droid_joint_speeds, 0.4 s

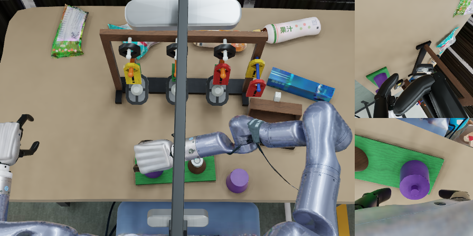R joints 71 -85 20 -90 33 -19 -174, 279 73 94, 12 4 -99, -32 95 0, 72, tips -15 78 144, -24 135 154, -27 73 96, -43 81 86, -57 79 69. L joints -11 -71 4 -90 80 96 3, 330 389 176, 50 -63 -59, 83 16 54, 55, tips 24 79 133, 44 123 147, 37 72 86, 53 78 76, 67 77 62. Camera -72 0 1278, 38 0 -93, 1 -100 0

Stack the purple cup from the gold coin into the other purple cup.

[-0.03, -0.13, -0.04, 0.15, -0.03, -0.05, -0.04, 0.23, 0.000, 0.000, 0.000, 0.000, 0.000, 0.000, 0.000, 0.000, 0.000, 0.000, 0.000, 0.000, 0.000, 0.000, 0.000, 0.00, 0.00, 0.00, 0.00, 0.00, 0.00, 0.00, 0.42, 0.000, 0.000, 0.000, 0.000, 0.000, 0.000, 0.000, 0.000, 0.000, 0.000, 0.000, 0.000, 0.000, 0.000, 0.000]
